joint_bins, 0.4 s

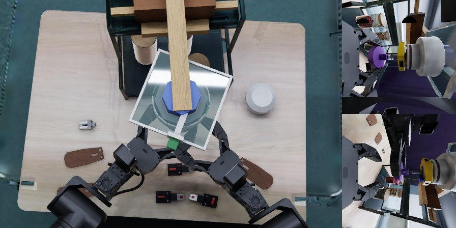R joints 19 -17 29 -90 -1 -18 14, 351 25 120, 68 70 -21, 72 -70 1, 79. L joints 17 32 -29 -102 15 -18 -5, 377 36 198, 77 -63 -10, -63 -78 0, 80. Camera 167 53 1206, 20 1 -98, 6 -100 0

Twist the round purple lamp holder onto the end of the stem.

128 128 128 128 128 128 128 190 131 126 128 125 126 127 134 153
